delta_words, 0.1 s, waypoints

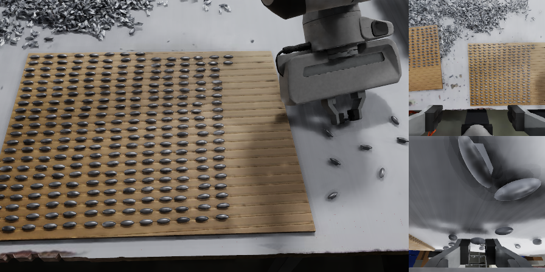R 245 479 371, 22 64 -74, 96 1 29, 18. L -258 182 325, 0 100 1, 100 0 2, 78. Camera 499, 2 83 56, 100 -3 0

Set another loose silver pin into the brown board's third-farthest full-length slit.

R left 47 up 24 away 27 tipaway 13 cw 3 tipleft 2 close 2
